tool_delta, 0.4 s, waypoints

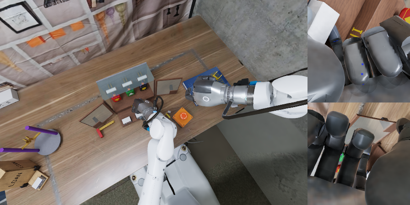R 179 523 245, 1 67 74, 100 1 -1, 42, tips -53 -133 240, -51 -188 240, -11 -127 172, 11 -127 167, 23 -134 139. L -76 747 192, -56 79 -26, -43 0 90, 24, tips -70 148 219, -71 183 221, -32 148 128, -13 151 125, 2 166 111. Camera 776, 0 94 33, 100 0 0

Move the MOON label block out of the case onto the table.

R500500500500500500501t500500500i500500500 L519498478500500501476l500500500
